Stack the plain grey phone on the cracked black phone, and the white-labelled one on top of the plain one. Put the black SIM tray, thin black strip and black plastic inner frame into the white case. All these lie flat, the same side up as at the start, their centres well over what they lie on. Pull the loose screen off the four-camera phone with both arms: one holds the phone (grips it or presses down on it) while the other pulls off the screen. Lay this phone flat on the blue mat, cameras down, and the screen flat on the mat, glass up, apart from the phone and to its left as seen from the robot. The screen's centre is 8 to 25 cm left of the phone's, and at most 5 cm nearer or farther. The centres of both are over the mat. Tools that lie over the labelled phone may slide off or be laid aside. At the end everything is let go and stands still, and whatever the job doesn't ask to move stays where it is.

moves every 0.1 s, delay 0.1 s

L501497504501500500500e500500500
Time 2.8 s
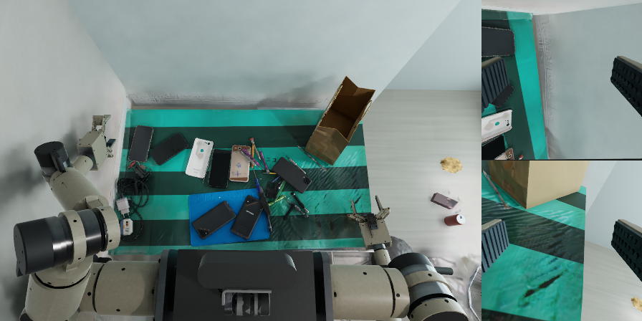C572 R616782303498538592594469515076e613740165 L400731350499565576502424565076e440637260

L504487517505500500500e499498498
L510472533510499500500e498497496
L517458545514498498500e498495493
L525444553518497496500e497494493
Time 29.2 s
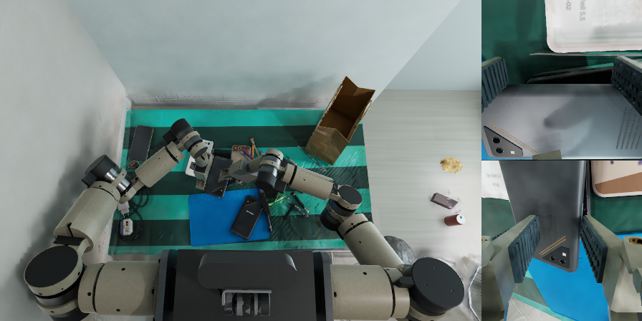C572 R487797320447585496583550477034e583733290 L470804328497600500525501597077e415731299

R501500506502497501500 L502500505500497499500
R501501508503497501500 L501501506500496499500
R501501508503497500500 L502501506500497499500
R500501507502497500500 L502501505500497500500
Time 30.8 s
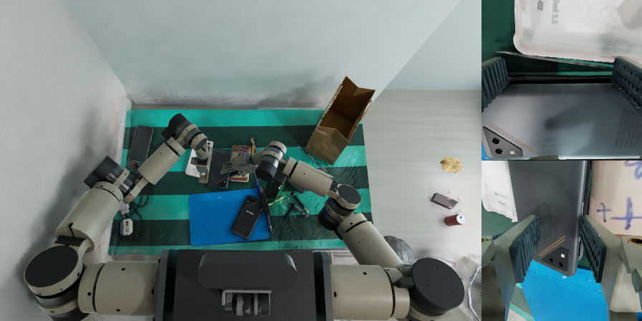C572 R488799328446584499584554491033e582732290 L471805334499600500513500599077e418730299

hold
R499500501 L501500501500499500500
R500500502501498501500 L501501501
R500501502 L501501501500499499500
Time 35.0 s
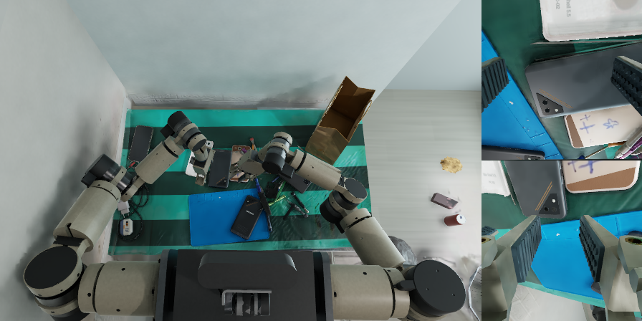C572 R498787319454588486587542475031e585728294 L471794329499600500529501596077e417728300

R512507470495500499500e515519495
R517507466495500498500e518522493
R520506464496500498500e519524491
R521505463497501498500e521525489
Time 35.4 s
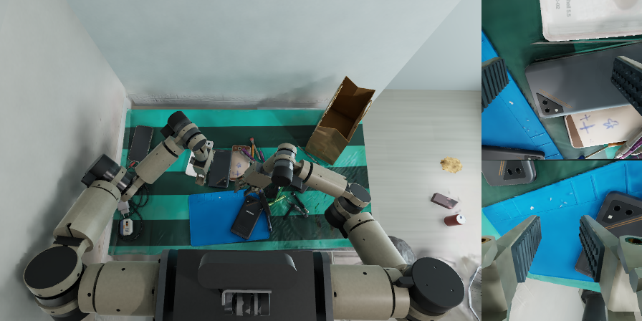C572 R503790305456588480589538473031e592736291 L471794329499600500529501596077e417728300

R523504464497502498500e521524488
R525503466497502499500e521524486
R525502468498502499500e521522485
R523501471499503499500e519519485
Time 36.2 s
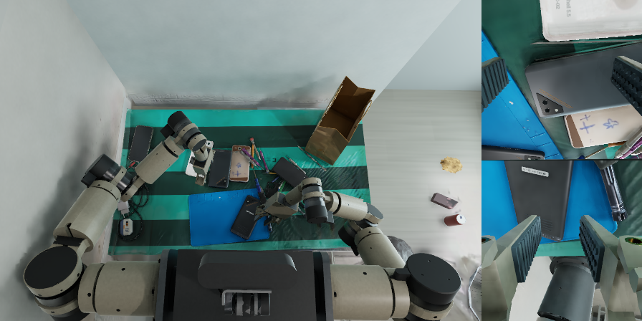C572 R522791280458588478588533466031e607753280 L471794329499600500529501596077e417728300

R503500498e504502498
hold
hold
hold
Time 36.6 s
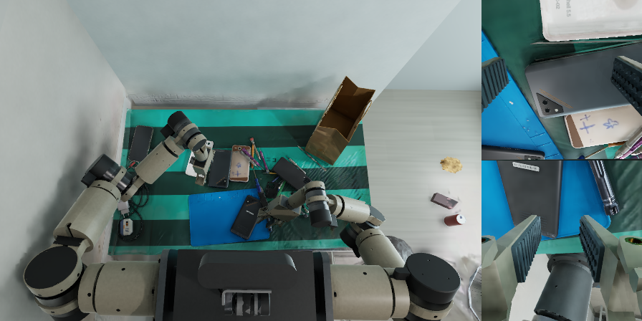C572 R523791279458588479587533464031e608754279 L471794329499600500529501596077e418729300

hold
L508503488500502500500e505504497
L528511460499505501500e519512489
L548516429499507501500e534518479
L555512414500508500500e540519472
L548504420500508498500e537515472
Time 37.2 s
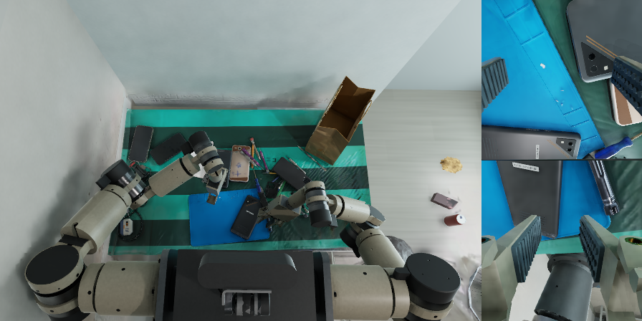C572 R523791279458588479587533464031e608754279 L485798307498600499536501593077e426734294

L532499446500506498500e524508481
L513499479e510502492
L502500496
hold
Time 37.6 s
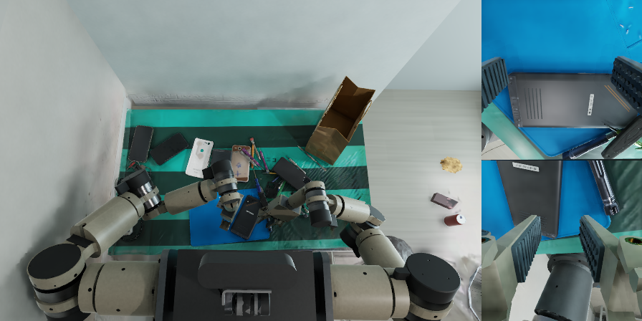C572 R523791279458588479587533464031e608754279 L496798289499600500542501591077e435737287

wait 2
R496504498 L500504500
R492508497 L501507500
R491509496 L501508500
R491509496 L500508500
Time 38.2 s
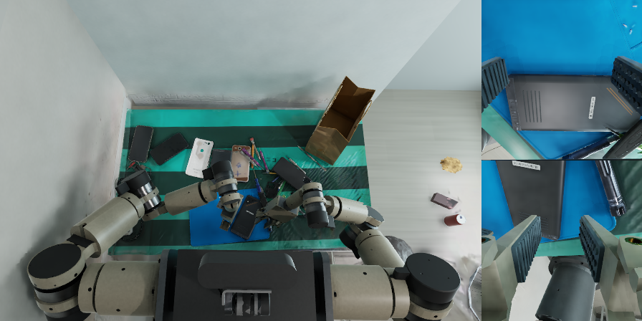C572 R521794278458588479587533464031e607754278 L496800289499600500542501591077e435738287

R494507497 L500506500
R495506497500501500500 L500505500500501500500
R494506498 L501506500
R494506497 L501506500
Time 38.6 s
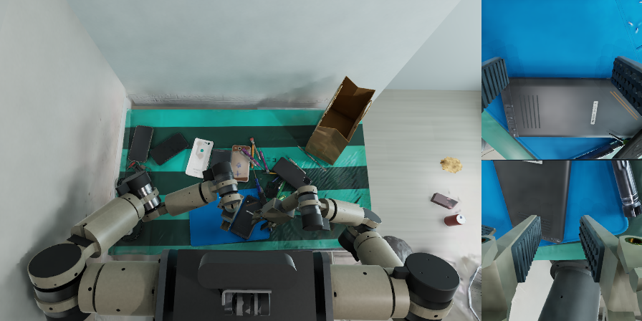C572 R518797277458588479587533463031e605755277 L496803289500600500543501591077e434739286

R494505498 L500505500
R495505498 L500504500
R496505498 L500504500500501500500
R496504498 L500504500
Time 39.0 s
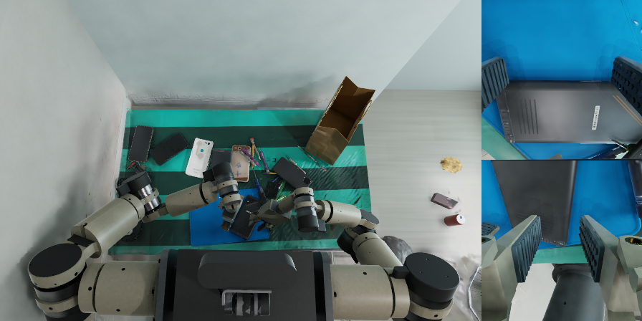C572 R516799276458588479587533463031e604756276 L496805289500600500543501590077e434739286

R496503498 L500503500
R498502499
R499503500 L500503500
R499504500 L501504500
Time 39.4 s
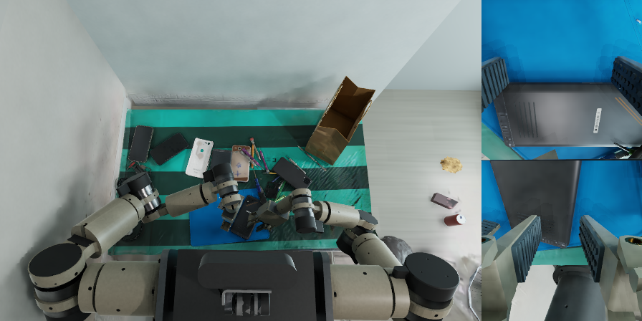C572 R514800276458588479587533463031e603756275 L496806289500600500543500590077e434740286

R499504500 L501504499
R499503500 L501503499
R500503500 L500503499e498498503
R500502500 L500502500e498497503
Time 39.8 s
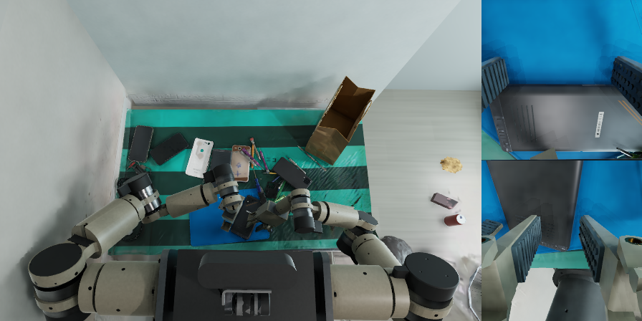C572 R514801276458588479587533463031e603757275 L497808288500600500543501590077e434740285

R499502501 L500502501
R499502501 L501502499
R499502500 L501502499
R499502500 L501502500
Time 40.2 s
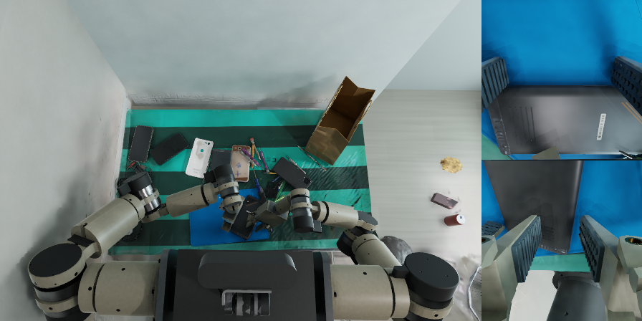C572 R514802276458588479587533463031e603757275 L497809288500600500543501590077e434740286

hold
R499501500 L501500499
R498501501 L502500499
R498500501 L503501499
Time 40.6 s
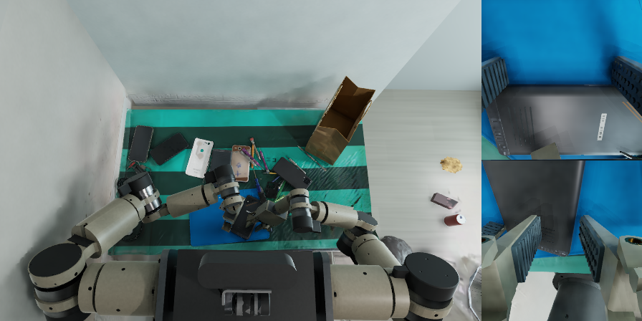C572 R513803276458588479587533463031e603757275 L497809288500600500543501590077e435740285

L502501499
R498500501 L501500499
R498500501 L502499499
R498499500 L502499499
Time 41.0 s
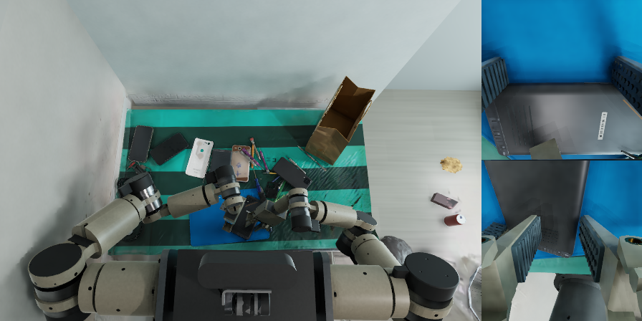C572 R513803277458588479587532463031e602757275 L498809288499600500543501590077e435739285

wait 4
R499499501 L502499499
R498499501 L503499499
R497498501 L502498499
R497497501 L500497500
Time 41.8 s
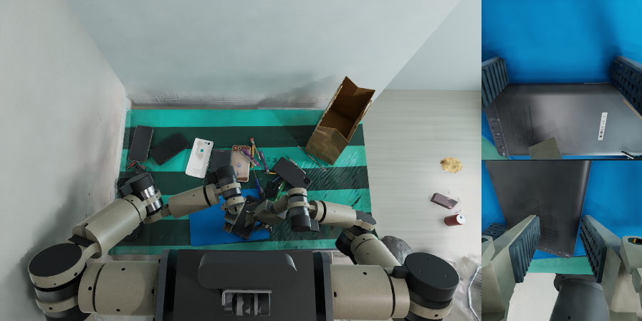C572 R513803277459589479587532463033e602756275 L498809288498600500543501590077e436739285

R494497503 L497497502
R490498505 L493498503
R488498506 L491499504
R487498506 L490499505
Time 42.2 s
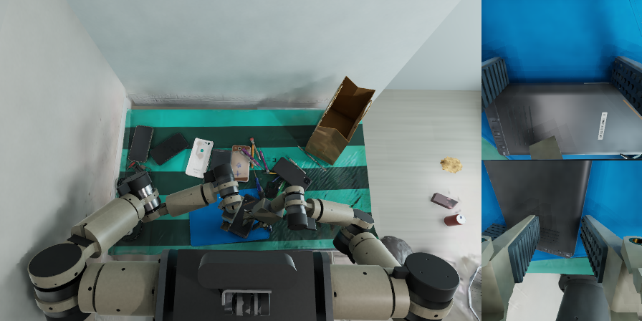C572 R510802278459589479587532463034e599755276 L495808289499600500543501590077e433739286

R492499503 L494499502
R493496505 L495497504
R491494508501500501500 L494494507
R492494508 L495495506500499499500
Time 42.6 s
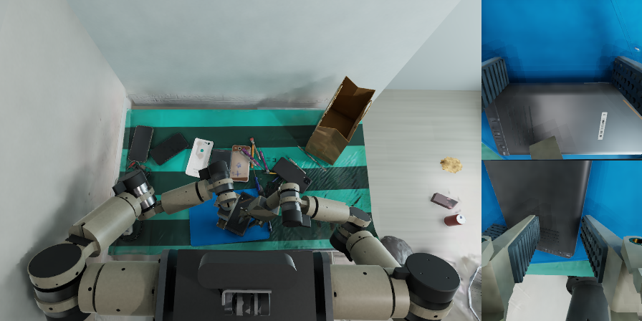C572 R507802280459589479587532463034e596753278 L492808292499600500543501590077e430740288

R492490512503499502500 L494491510500497499500
R491486518504498503500 L492486515500496500500
R492489517504498502500e499485515 L494489514500497500500
R493493514503498501500e500487513 L496494511500497499500
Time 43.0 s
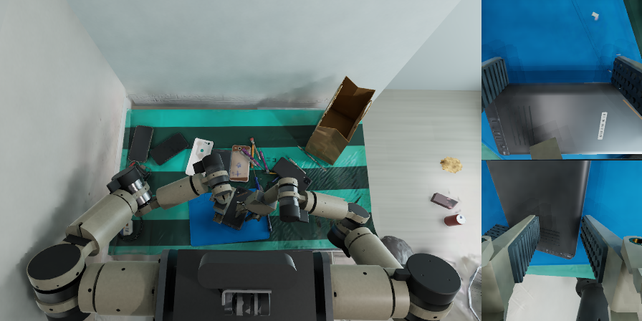C572 R504798286457588482587535465034e594750281 L488804297499600500540501592077e427738291

R495495514503498501500 L496495511500497499500
R494495513503498502500 L495495511500498500500
R494495511503499502500 L496496508500498500500
R494497511503499502500 L497498508500498499500
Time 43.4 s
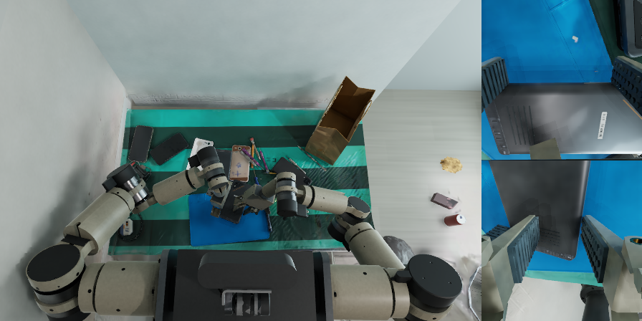C572 R502796291456588484587538468034e594746285 L486802301499600500536500593077e425737293

R494499512503498502500 L496499510500498499500
R494499513503498501500 L495500511500498500500
R494498513503498501500 L496500511500497500500
R493499513503498502500 L496499511
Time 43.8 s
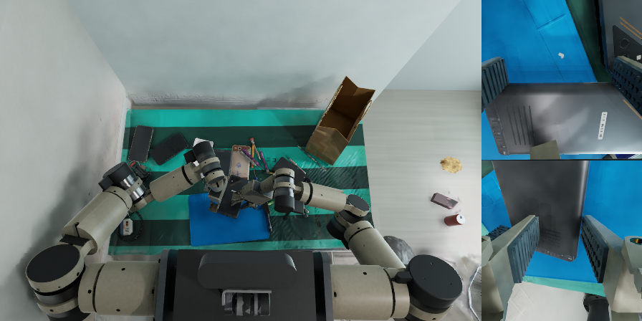C572 R500795297455588487587540472034e593744286 L484801306499600500532500595077e423736294

R495499509 L497499507500499499500
R496499509502499501500 L497499507499498499500
R494499512503498502500 L496500510499497500500
R493499513503498502500 L496500511500498500500
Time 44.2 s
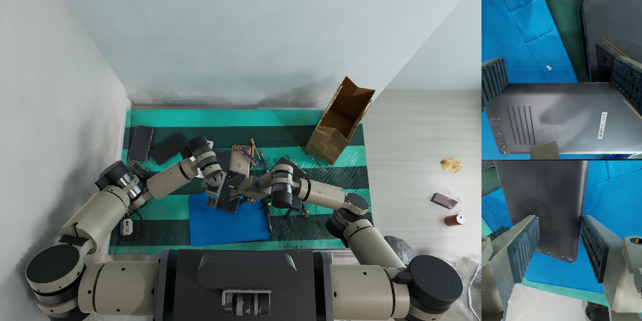C572 R498795301453588489587543474034e592742287 L481801310499600500529500596077e422735295

R494499513503498502500 L496499511500498500500
R494498513503498502500 L495499511500497499500
R495499510502498501500 L497500509
R494499510502498501500 L497500509500498500500
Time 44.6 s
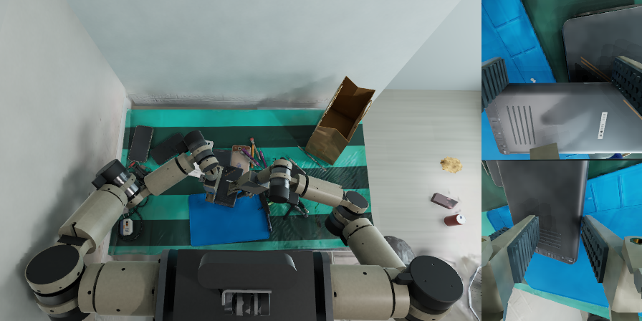C572 R496795307452587491586545478034e590740288 L479801315499600500525500597077e420734296

R494499512503498502500 L496499510
R494499513503498502500 L496499511500498500500
R494499513503498502500 L496500511500497499500
R493498513503498502500 L495500511500497499500
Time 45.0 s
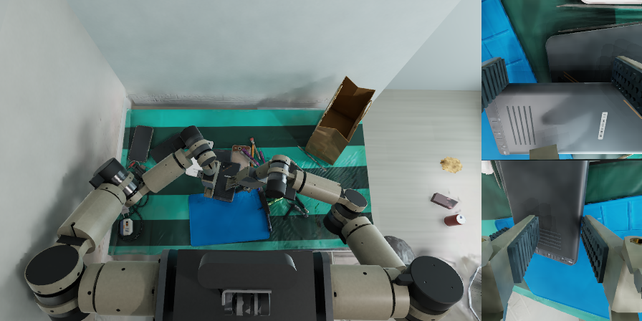C572 R494795312450587493586548482034e589739289 L477801320499600500521500598077e419733297

R495499509 L497499507
R495499508502499502500 L498499507500499500500
R494499510502498502500 L497500509500498500500
R495500511502498502500 L497500509
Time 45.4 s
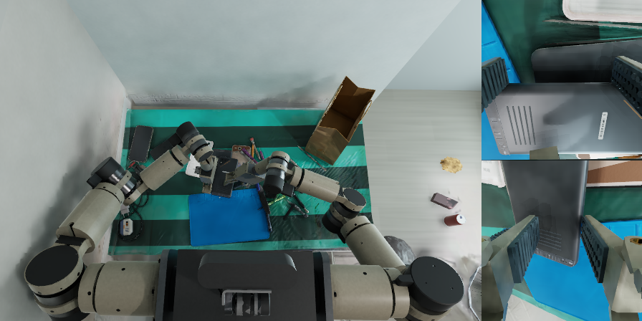C572 R492795317449586495585550485034e587737289 L475801323499600500518500598077e418732298

R495499509502498502500 L497500508500498499500
R495499508502499501500 L498500508
R495499508502499501500 L498500507500499500500
R497499504 L499499503
